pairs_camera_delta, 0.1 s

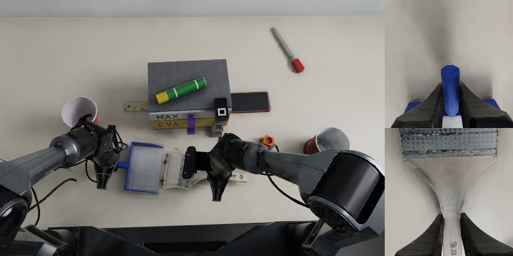R 65 128 833, -3 36 93, 13 -92 36, 21. L -219 96 822, -6 35 93, 7 -93 35, 17. Camera 848, 2 -36 -93

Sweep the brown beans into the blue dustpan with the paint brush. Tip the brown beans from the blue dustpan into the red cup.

R: position x=-31 y=-8 z=+2 rotation rx=-0.1 ry=-0.6 rz=-1.8 grip=-21 | L: position x=+1 y=+0 z=+0 rotation rx=-0.1 ry=+0.1 rz=+0.0 grip=-17
